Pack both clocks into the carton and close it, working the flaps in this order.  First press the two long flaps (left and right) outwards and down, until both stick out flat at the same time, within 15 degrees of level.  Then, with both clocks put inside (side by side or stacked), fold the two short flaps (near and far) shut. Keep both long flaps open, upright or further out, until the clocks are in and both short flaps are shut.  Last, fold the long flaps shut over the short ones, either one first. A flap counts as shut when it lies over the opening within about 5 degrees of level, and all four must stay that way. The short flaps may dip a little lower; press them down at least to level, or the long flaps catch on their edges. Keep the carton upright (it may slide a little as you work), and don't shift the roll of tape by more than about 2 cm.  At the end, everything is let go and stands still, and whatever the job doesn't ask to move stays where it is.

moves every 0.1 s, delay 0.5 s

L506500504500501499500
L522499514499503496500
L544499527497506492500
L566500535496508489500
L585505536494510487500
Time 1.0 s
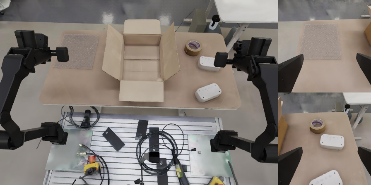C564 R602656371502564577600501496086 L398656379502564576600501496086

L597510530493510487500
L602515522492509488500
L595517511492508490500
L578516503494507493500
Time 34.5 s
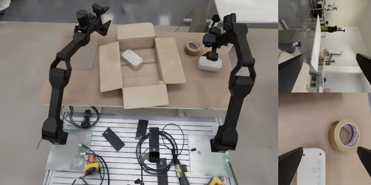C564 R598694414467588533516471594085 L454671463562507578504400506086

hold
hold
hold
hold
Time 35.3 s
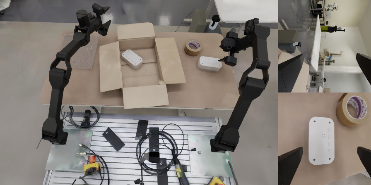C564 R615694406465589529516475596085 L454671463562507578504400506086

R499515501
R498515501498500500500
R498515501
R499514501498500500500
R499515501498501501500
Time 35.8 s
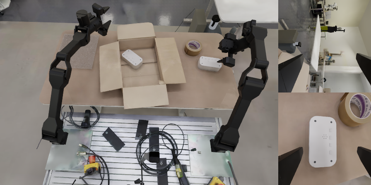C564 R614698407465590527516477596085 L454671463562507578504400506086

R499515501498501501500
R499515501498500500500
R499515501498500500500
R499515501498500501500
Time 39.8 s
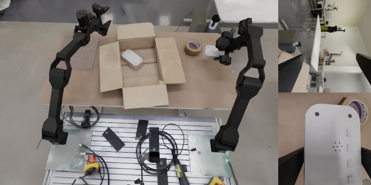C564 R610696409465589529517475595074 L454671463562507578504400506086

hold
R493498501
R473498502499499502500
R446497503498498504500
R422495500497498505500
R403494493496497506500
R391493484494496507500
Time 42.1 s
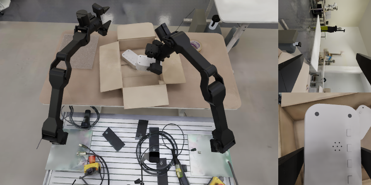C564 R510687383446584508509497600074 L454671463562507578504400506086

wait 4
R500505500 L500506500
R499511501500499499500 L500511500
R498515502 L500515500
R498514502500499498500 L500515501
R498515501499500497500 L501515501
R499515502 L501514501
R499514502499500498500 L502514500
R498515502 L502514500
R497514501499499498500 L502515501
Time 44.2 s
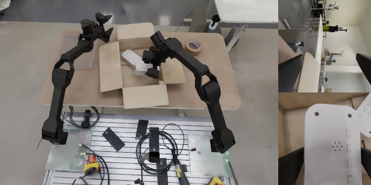C564 R508702385451587505507498600074 L455686463562507578504400506086

R498514502 L501504500
R497513501499500498500 L501504500
R497514500 L501504500
R495514500 L501505500
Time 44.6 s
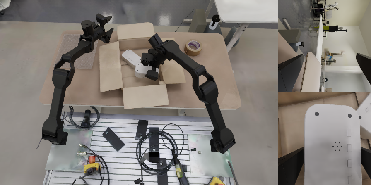C564 R508708385453588504506499600075 L456687463562507578504400506086

R495514499 L500505500
R496513499 L501504500
R496512498 L501505500
R498508498 L501504500
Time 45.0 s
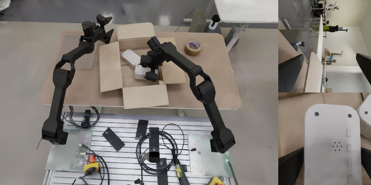C564 R507714386456590503506500600075 L456689463562507578504400506086

R499507498 L500504500
R500504499499500499514 L501504500
R501501499499500499512 L501505500
R503496499499500499509 L500504501
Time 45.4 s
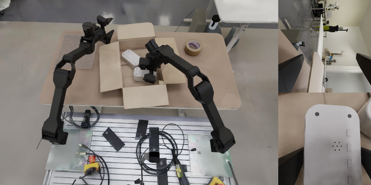C564 R505718386456590503506499600074 L456691463562507578504400506086

R505490500 L500503501
R507487502 L501504500
R506486501 L501503500
R506487501 L501504500
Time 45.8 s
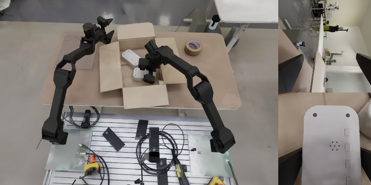C564 R505719386456590503506500600082 L456692463562507578504400506086

R506487501 L500504500
R507487501501503504494 L500503500
R508488500502506506494
R505494499502504504493
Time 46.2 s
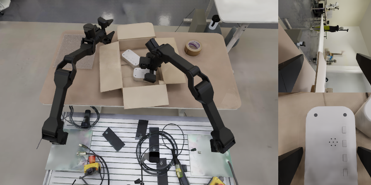C564 R506716386456590502506500600085 L457693463562507578504400506086

R504495499502506506488
R505494499502508508488
R506495499502508508494
R506494500502508507488
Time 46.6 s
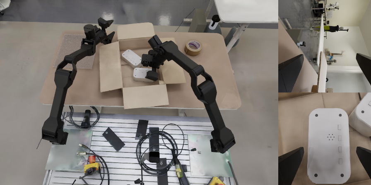C564 R509710386454589504508499600079 L457694463562507578504400506086

R505495499502507507488
R505495498501507507488
R505495499501506506494
R504496499501505505488
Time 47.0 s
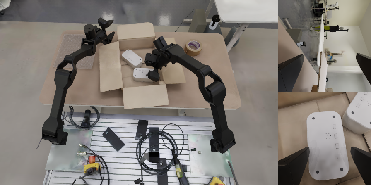C564 R511708386447584513518497598061 L457694463562507578504400506086

R504497500501505505488
R503496499501505505488
R504497499501505504500
R503497499501504504492
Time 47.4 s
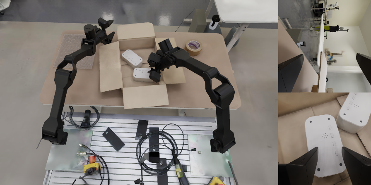C564 R513705386441578521528495596038 L457694463562507578504400506086

R503498499501504503500
R503497499501504504488
R503497499501504504491
R503498500501504504493
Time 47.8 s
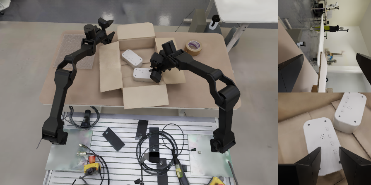C564 R514703386437573527535495594021 L457694463562507578504400506086

R503497500501504504496
R504497499501504504500
R504497499501504504500
R503499499500503503500
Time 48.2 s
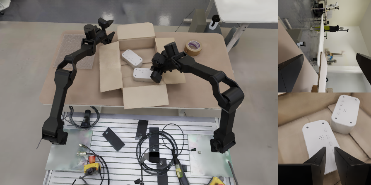C564 R515702386435569532540495591007 L457694463562507578504400506086

hold
R501500500500501500504
hold
hold
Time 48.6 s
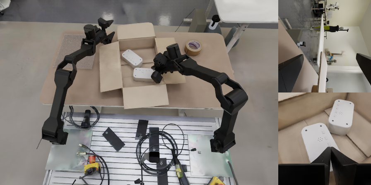C564 R516700386434565537545495589000 L457694463562507578504400506086

hold
hold
hold
R499499497
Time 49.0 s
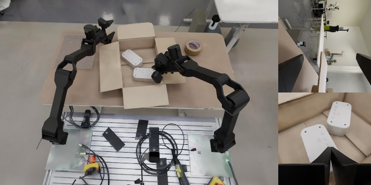C564 R517700386433563539547496588000 L457695463562507578504400506086

R500497490
R499493478500501500500
R499490467501502500500
R501489458501503501500
R505489450501504501500
R510490446501504502500
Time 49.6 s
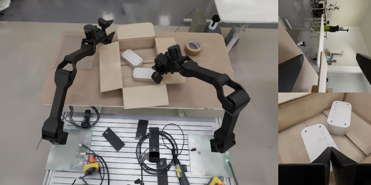C564 R517700385433564539548496588000 L457695463562507578504400506086

R514494444501504503500
R519499444501504503500
R522503445501504504500
R526508449501505504500
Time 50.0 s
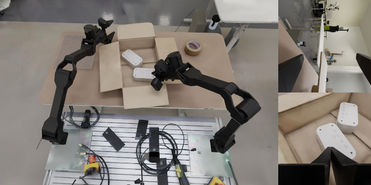C564 R516695371434563542550495586000 L457695463562507578504400506086

R527512455501505505500
R526514461501504506500
R525517468501503505500
R523516474501503505500
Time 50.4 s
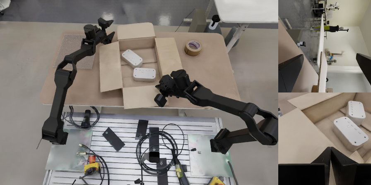C564 R521692348434559547555495584000 L457695463562507578504400506086

R518515481500503504500
R514512487500502504500
R508507493
R503503497
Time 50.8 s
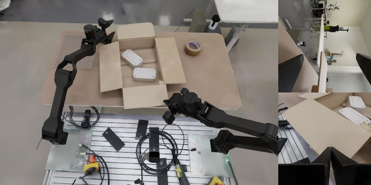C564 R531696330433553552560497580000 L457695463562507578504400506086

hold
hold
hold
hold
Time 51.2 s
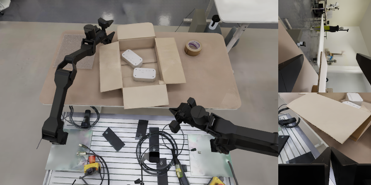C564 R537702323432549555563499578000 L457695463562507578504400506086

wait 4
R500506500 L505499501
R500512500 L510500501
R500516500 L513500501
R500516500 L512500502
R500516500 L513499502
R500515501 L512501501
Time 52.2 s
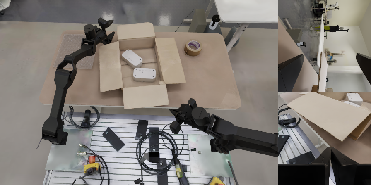C564 R538702322432548555563499578000 L457695463562507578504400506086

R499513501 L511500501
R498512503 L511497501
R497510505 L507494500501501501500
R495508506 L505492498502501503500
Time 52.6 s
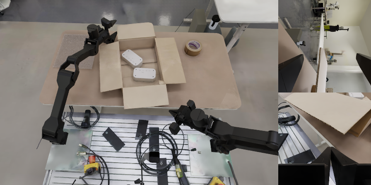C564 R538707322432548555563499578000 L462695463562507578504400506086

R494506507 L503489497503501504500
R493504509 L502487497504502504500
R492502511 L502487497504502503500
R491501511500500501500 L501489498503502503500
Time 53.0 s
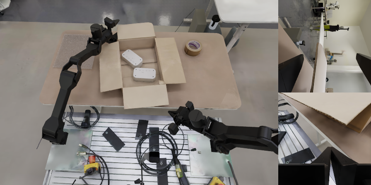C564 R537712323432548555563500578000 L466694464562507578504400506086

R490501511 L502487497503502504500
R491501511 L502487497503502504500
R492500511 L502486496504502503500
R492499510 L503487495504502503500
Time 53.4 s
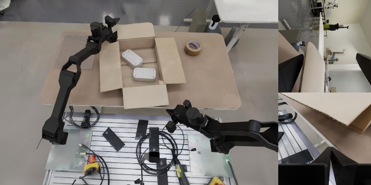C564 R535714327432549555563500578000 L467690463563507578509400501086

R494495507 L503488495504501504500
R497492505 L503489494504501505500
R499489502 L503489494503500506500
R499486501 L505489493503501506500
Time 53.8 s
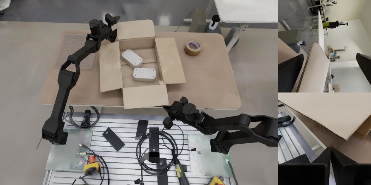C564 R531715331432548555563501577000 L467686462565507576514401497086

R499485501 L503489492504500506500
R500484501 L504491491504500506500
R500485500 L504492491503500506500
R500485500 L505492491503501506500
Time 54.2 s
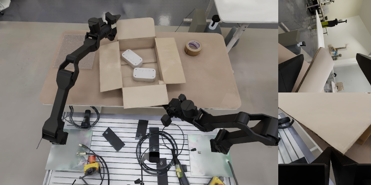C564 R530713334432548555563501577000 L468681460566506575519402492086

R500485501 L504493490503501506500
R500486502 L505493490503501506500
R499487503 L504494490503500506500
R499485504 L505495489502501506500
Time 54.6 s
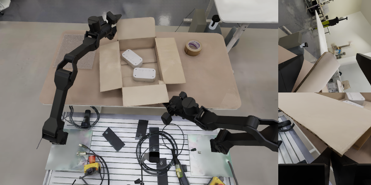C564 R529707335432548555563501577000 L469678457565508575527405487086

R499486505500499499500 L505497489501501506500
R499487505 L505496488501501506500
R499487506499499498500 L505497488502501506500
R499488507499499498500 L505498488502501506500
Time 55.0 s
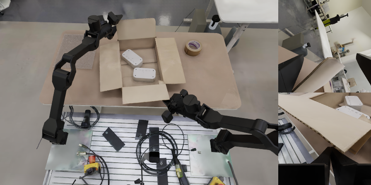C564 R529701335432548555563501577000 L470675454566510575535408482086

R499488508499498498500 L505498488502501506500
R499488508 L505500488501501506500
R498489508499499498500 L505500488501501506495
R498490508499499498500 L504501488500502507495
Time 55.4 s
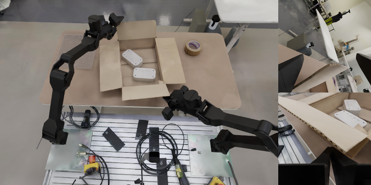C564 R529696337432549554563501578000 L472674449565514575542411480086

R498491510499498497500 L504501488501503507493
R498492510499498497500 L505503488500504507500
R498493512499498498500 L504504488500504508492
R498496512498498498500 L505503487501504508500
